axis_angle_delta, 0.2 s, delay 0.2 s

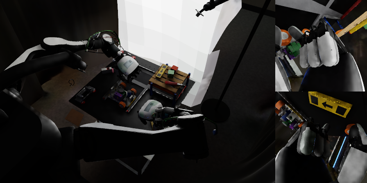R 297 -211 40, -40 10 -91, -29 -96 2, 51, tips 35 108 72, 37 33 78, 23 74 6, 39 72 -7, 54 70 -19. L 480 49 32, -51 3 -86, -6 -100 0, 14, tips 36 -93 72, 35 -53 74, 19 -74 13, 34 -73 -1, 49 -73 -14. Camera -164 -429 899, 55 34 -77, 53 -85 0

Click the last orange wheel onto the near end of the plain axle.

right position: -0.9 -1.0 -0.4; rotation: 0.13 0.72 0.68 14.7; gripper: 4.8
left position: 0.0 0.0 0.0; rotation: -0.16 -0.84 -0.52 0.1; gripper: 1.1; thumb: 0.0 0.0 0.0; index: 0.0 0.0 0.0; little: 0.0 0.0 0.0
